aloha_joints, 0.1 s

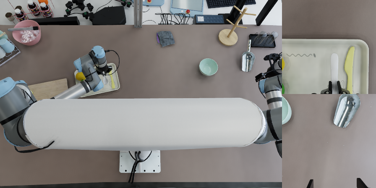R joints 89 -102 102 -86 137 -7, 413 -793 209, 2 5 -100, 18 -98 -4, 88. L joints -43 -122 -87 -98 -119 -70, 528 251 66, 0 0 -100, 21 -98 0, 13. Camera -187 21 1591, 35 -2 -94, -2 -100 1
[-0.751, -2.136, -1.511, -1.714, -2.069, -1.227, 0.15, 1.556, -1.783, 1.775, -1.506, 2.396, -0.116, 1.00]

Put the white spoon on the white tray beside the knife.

[-0.720, -2.160, -1.403, -1.812, -2.050, -1.259, 0.00, 1.556, -1.783, 1.775, -1.506, 2.396, -0.116, 1.00]
